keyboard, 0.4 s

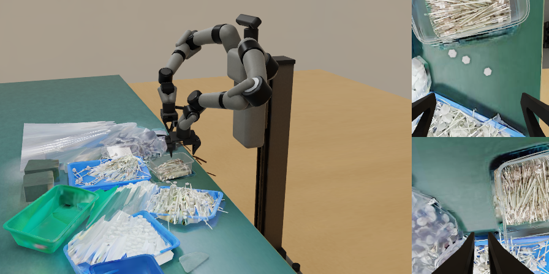R -165 664 1903, 0 100 1, 25 1 -97, 14. L -97 686 1683, -7 97 24, 96 0 27, 89. Base. Camera 833, 0 34 94, 100 0 0

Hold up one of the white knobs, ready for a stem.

B 13 2 0.0
